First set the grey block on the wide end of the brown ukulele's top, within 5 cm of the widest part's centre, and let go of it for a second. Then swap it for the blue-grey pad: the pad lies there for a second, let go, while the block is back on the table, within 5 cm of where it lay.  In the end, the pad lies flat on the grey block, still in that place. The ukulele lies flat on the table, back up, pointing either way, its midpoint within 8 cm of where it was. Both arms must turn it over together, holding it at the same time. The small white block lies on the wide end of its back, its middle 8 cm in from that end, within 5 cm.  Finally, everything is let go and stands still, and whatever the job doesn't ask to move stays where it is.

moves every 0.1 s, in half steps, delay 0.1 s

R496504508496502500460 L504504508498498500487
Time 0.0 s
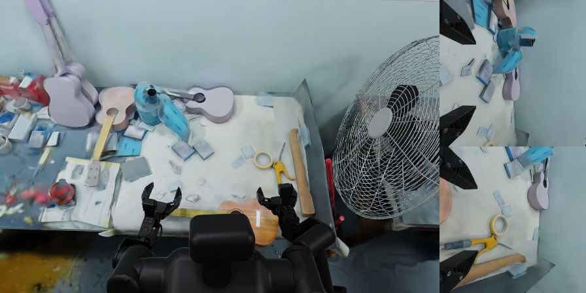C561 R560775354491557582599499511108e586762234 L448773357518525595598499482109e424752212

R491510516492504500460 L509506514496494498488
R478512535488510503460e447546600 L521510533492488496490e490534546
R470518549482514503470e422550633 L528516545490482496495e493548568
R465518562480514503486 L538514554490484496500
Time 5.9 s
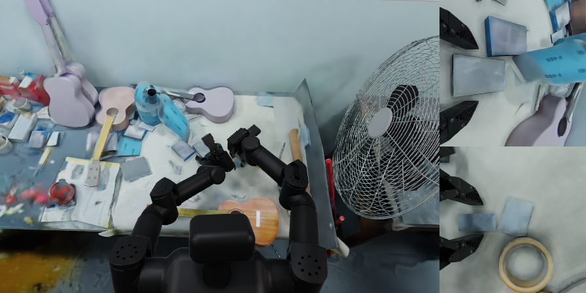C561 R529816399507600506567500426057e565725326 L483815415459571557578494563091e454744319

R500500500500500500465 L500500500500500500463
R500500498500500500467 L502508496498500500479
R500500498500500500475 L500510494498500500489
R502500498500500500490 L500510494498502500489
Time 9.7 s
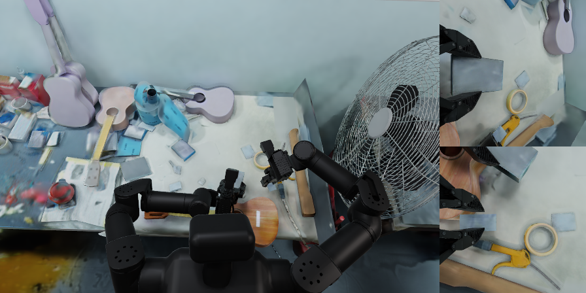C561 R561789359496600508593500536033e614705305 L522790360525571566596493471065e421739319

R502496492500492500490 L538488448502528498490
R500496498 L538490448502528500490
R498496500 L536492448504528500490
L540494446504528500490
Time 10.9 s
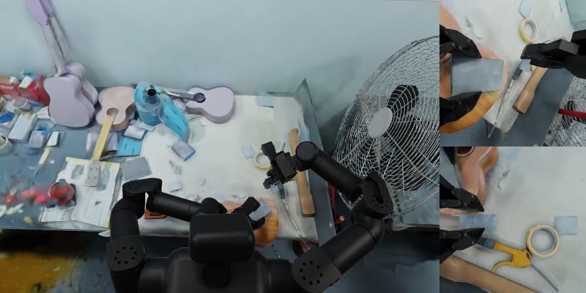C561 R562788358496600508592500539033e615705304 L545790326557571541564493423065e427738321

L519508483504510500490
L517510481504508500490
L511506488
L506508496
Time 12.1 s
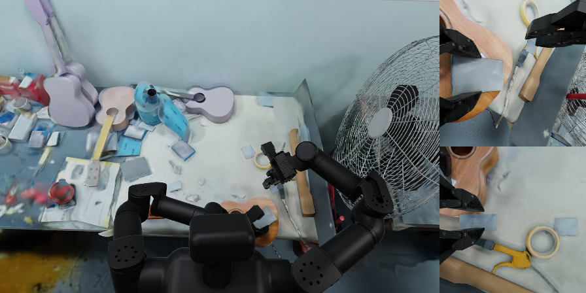C561 R561788358496600508592501540033e615704304 L550796321560571538559493419070e430742319

L498500504502500500529
L500496506502500500513
L500496508
L500494508
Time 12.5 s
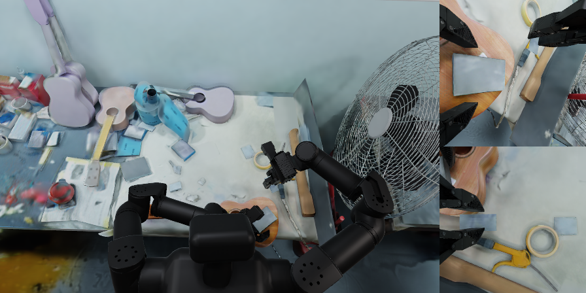C561 R562788358496600508592500540033e615703304 L549797320560571537559493420101e430742319

L502496506
L502496504
L500498502498500508500
L498498500495500514500
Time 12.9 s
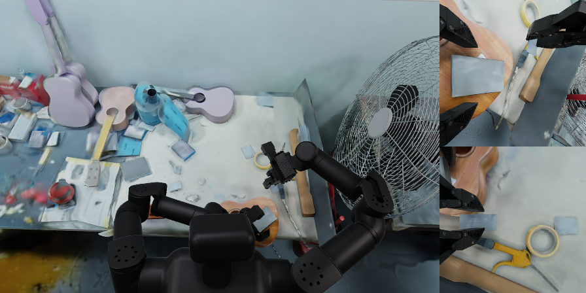C561 R562788358496600508592500540033e615703304 L549797321558573537559494420101e432741321

L502494502491502522500
L500498502487502531500
L504490510493500526500
L504492508495500518500e542482512
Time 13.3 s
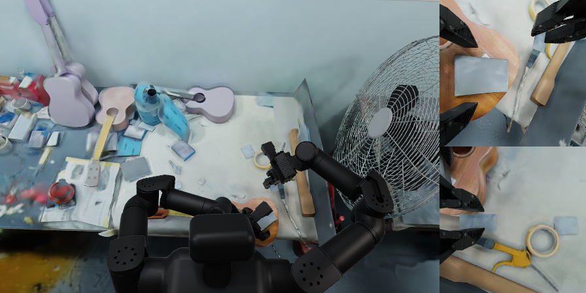C561 R562788358496600508592500540033e615703304 L548796321542585531559499419101e441737324

L500500504498500510500
L504498504
hold
hold
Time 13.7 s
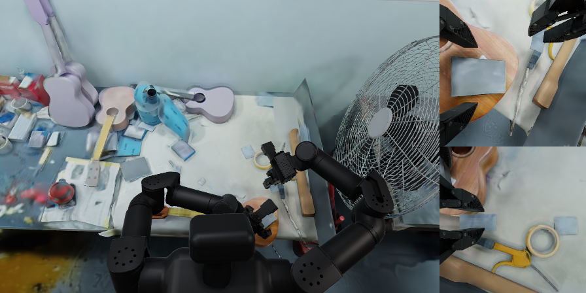C561 R562788358496600508592500540033e615703304 L549796321540587530559501419101e444736325

hold
hold
L500500500498500500460
L500500500498500500460
L500500500500500500460
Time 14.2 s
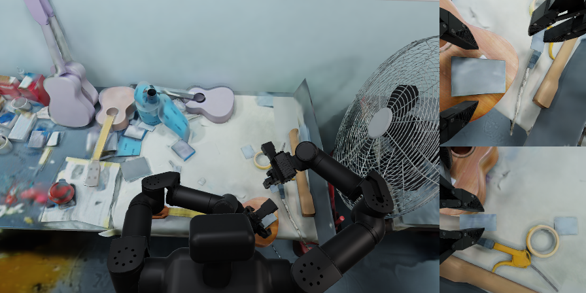C561 R562788358496600508592500540033e615703304 L549796321540587530559500419079e444735326

L500500500500500500475
L498502500500500500488
L498502500500500500489
L500500500500500500489
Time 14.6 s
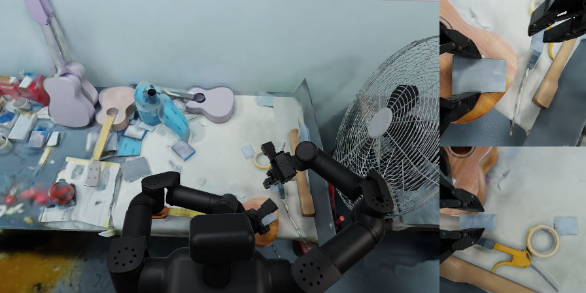C561 R562788358496600508592500540033e615703304 L549796321540587530559500419065e444735326

L498490502
L496482504
L489468518
L485462529500496500490
L474470549502494498490
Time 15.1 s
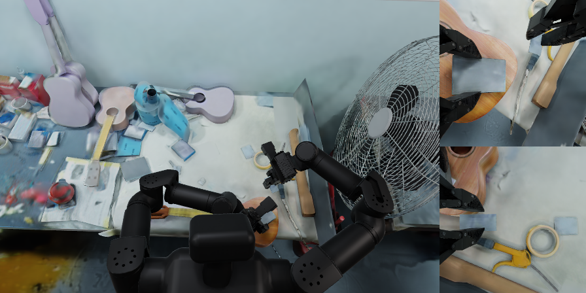C561 R562788358496600508592500540033e615703304 L547791324539587530560500420065e441732327

L468484555502494498490e461466514
L461494562500492500490e459468512
L461494564500492500490
R498502492 L459496566502492500490
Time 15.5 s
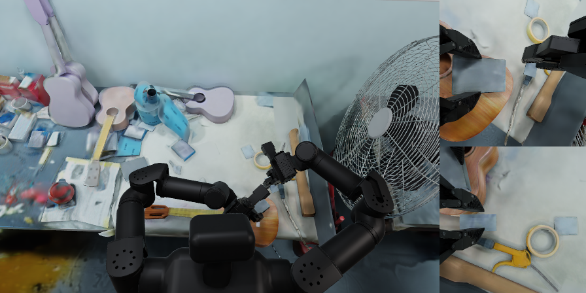C561 R562788358496600508592500540033e615703304 L539790335539587531564499423065e434727329

R495502484 L459496564502492500490
R488502463 L461496564500492500490
R482504445498500498490 L461496566500492500490
R481506435 L459494566502492500490
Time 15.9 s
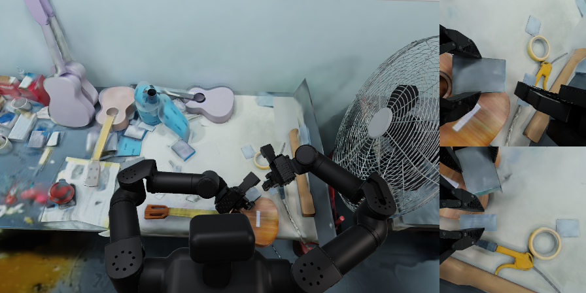C561 R559788353497600509592500539033e617703301 L532790347537587533567499426065e427724329

R479508435498498498490 L459496566502492500490
R481506433 L461500566502492500490
R479506433498500498490 L461504566500492500490
R481506433498500496490 L461510562500492500490e480504493
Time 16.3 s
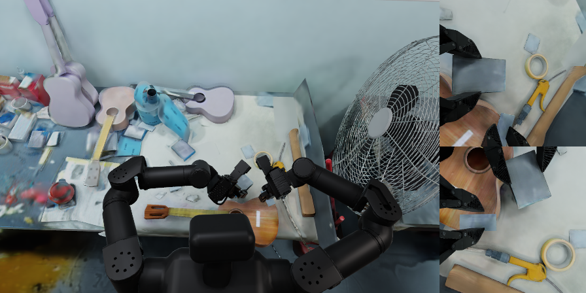C561 R555788341498600509592498539033e620704297 L524790359535587535571499429065e422722328

R477506433 L459512564502492500490e482508491
R479508435 L461518558500492500490
R481508435496498498490 L459520560500492500490
R484520447 L461518560500492500490
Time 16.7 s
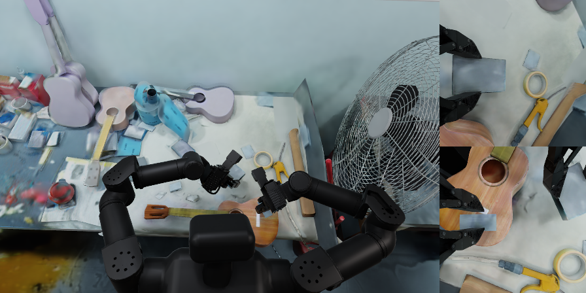C561 R551789328500600508592497539033e621706294 L516794372534587537574500433065e419721327

R486530457 L459518562500492500490
R491532470 L459518562500492500490
R493532476 L457518562500492502490
R497522486 L459518560500492502490
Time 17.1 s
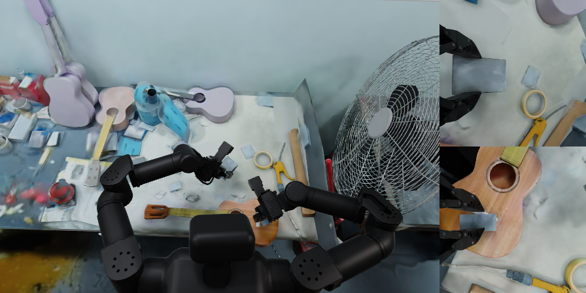C561 R549795323500600508592496540033e621708293 L508798384532587538578500437065e418721327

R498514490 L461516560500492500490e502506498
R498508496500500500527 L461518558500492500490e504508498
R498506496500500500527 L463520558500492500490
R498504496506500502521 L463520556500492500490
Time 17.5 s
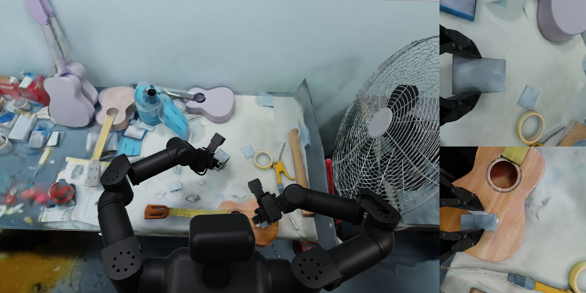C561 R549797322500600509592496539054e622709291 L499802397529587540581500442065e419721327

R498502498512500505508 L461518558500492500490
R498500496520500509500 L461518560500492500490
R498498496527498513500 L463516562502492500490
R500498490529498515500 L466522554502494500490
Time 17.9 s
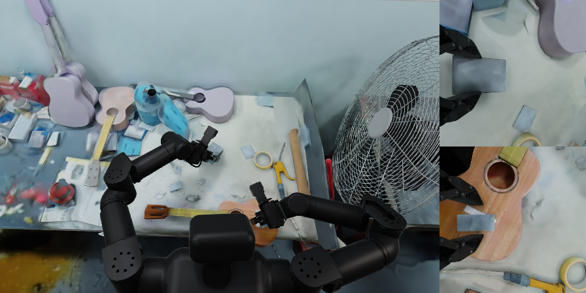C561 R549796324494597524592496540058e625708285 L492805408527587541584500445065e422720329

R500498490529500515500 L470528549500494500490
R501500486527500513500 L478534533
R501502484527498513500 L487534523
R501504482527498513500 L494528510
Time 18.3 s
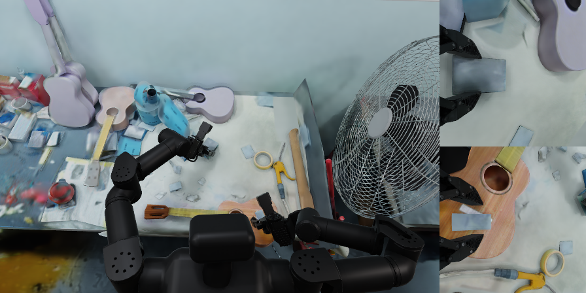C561 R548795325483586547591496540058e630705269 L488811415527587542585500447065e426721330

R503506480525500513500 L498520500
R501508478518500511500 L502508500500500500529
R503510480510502506500 L502506500500500500529
R503510488 L500498498500500500523
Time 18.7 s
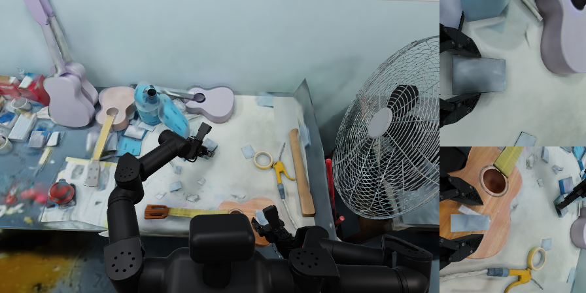C561 R548794324477576561592496540058e631702260 L487814416526587542585500448083e427722330

R502508490 L500490494500502500510
R502504496 L496474492
L496464494
L498468498e482500495
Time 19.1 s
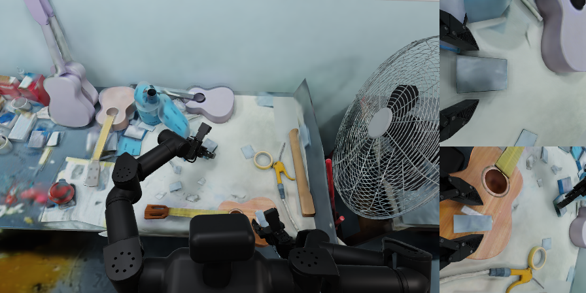C561 R548795323477576561592496539058e632702259 L486809414526587542585500447093e424721329

L498476496e486502495
L500480492
L498482494
L500482498
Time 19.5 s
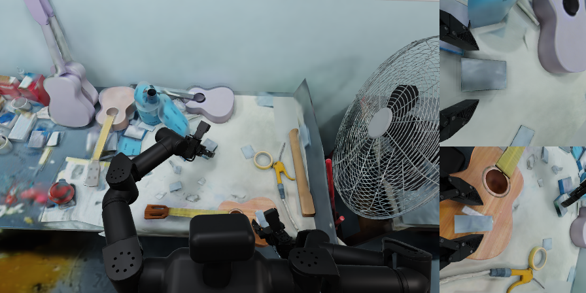C561 R548795323477576561592496539058e632702259 L486806413526587542585500447093e422720329

L498482498
L500488498
L500488500
L500486498
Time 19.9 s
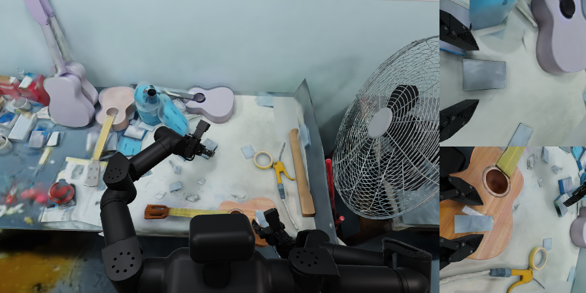C561 R548795323477576561592496539058e632702259 L485804412526587542585500447093e420719328

L498486498
L500492500
hold
hold
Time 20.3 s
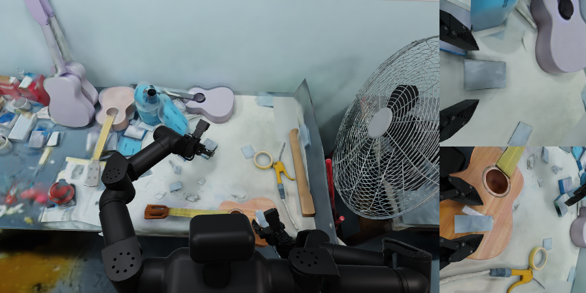C561 R549795323477576561592496539058e632702259 L485803412526587542585500447093e420719328

hold
R502504498502498502500
R504508494
R508514492
R502512496
R500510498
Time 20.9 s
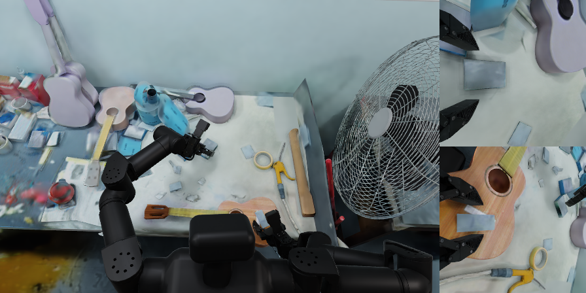C561 R549797323476575562592497540058e632702258 L485802412526587542585500447093e420719328

R500512498
R502516496
R500500500500500500500
R500500500
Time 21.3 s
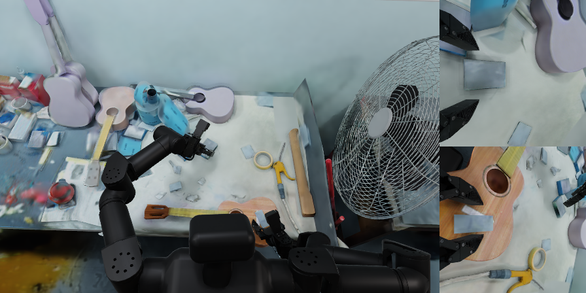C561 R548797323475574563592497540059e631703259 L485802412526587542585500447093e420719328

R500500500
R500498502
R502496500
hold
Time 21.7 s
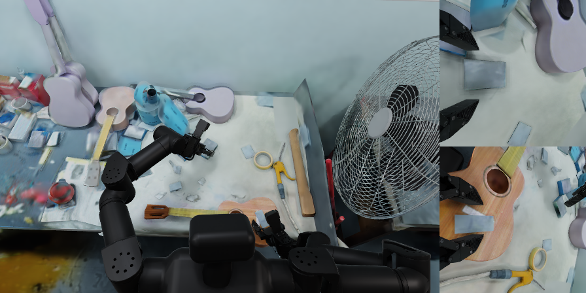C561 R549797323475575562592497540059e631703259 L485802412526587542585500447093e420719328

hold
R498496502
R498498502
R498498504
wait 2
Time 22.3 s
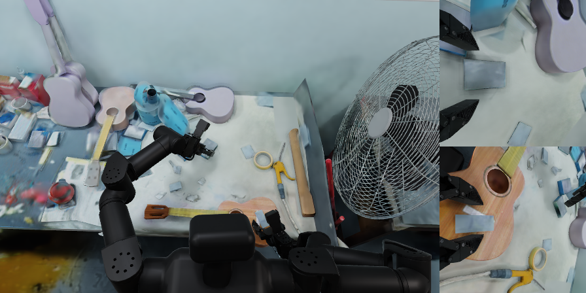C561 R549796323475575562592497540059e632702258 L485802412526587542585500447093e420719328

hold
hold
R500500500502500500463
R500500500502500500463
R500502496498500500472
